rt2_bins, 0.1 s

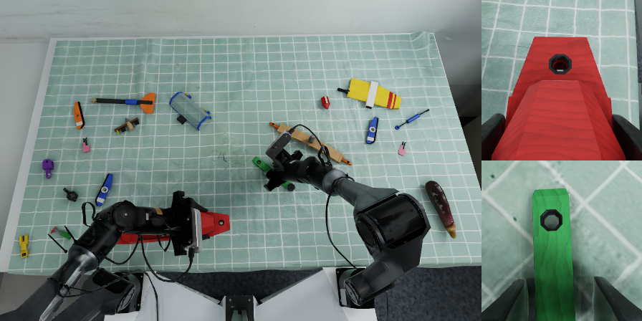R 323 -100 14, 33 36 -87, 73 -68 0, 37. L 141 88 140, 6 -66 -75, -100 -8 0, 58. Camera 6 0 928, 36 -1 -93, -2 -100 0

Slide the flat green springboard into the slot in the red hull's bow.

0 128 128 128 128 128 128 160 128 128 128 128 128 128 143
